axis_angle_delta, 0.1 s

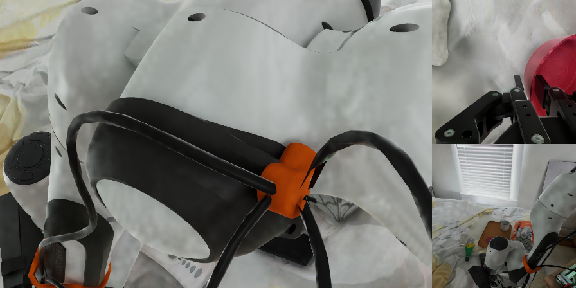R 252 604 45, 11 15 -98, 93 32 16, 21. Camera -122 205 862, 57 23 -79, 13 -97 -18

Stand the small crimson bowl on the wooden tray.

position: 0.0 -0.1 0.1; rotation: 0.09 1.00 0.01 0.4; gripper: 0.0
